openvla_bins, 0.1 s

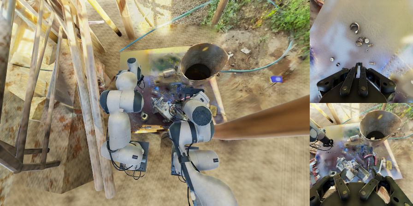R 198 -10 768, 8 -17 98, 100 6 -7, 89. L -160 -209 1229, 5 34 94, 77 -62 18, 12. Camera 1125, -4 -34 -94

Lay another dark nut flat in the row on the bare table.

128 128 128 128 128 128 255 127 137 126 129 130 135 0
